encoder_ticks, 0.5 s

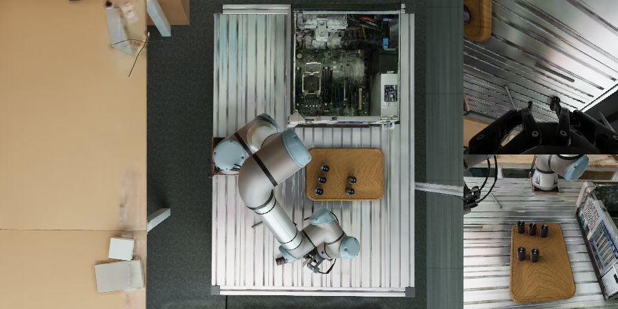R joints 36 -75 118 -121 -120 104, 267 -359 82, -50 -14 -86, 40 -91 -8, 56. Camera 52 -37 2010, -2 2 -100, 100 1 -2
2460,1193,3386,672,688,3234,56

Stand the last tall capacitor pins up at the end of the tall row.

2474,1322,3304,745,492,3414,55
